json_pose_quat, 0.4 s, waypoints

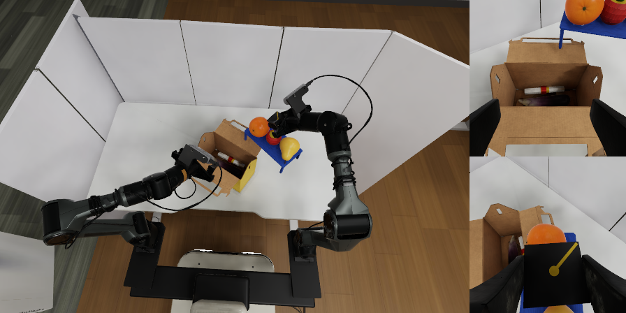R 345 -165 386, 51 53 -68, 71 -70 -1, 54. L 224 82 305, 69 -43 -58, -53 -85 0, 89. Camera -153 -38 1067, 46 2 -89, 5 -100 1
{"right": {"position": [0.345, -0.165, 0.386], "rotation": [0.158, -0.847, -0.352, -0.365], "gripper": 0.054}, "left": {"position": [0.224, 0.082, 0.305], "rotation": [0.127, 0.854, -0.244, 0.442], "gripper": 0.089}}

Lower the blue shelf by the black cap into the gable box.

{"right": {"position": [0.332, -0.032, 0.421], "rotation": [0.191, -0.807, -0.427, -0.362], "gripper": 0.043}, "left": {"rotation": [0.128, 0.854, -0.245, 0.441]}}
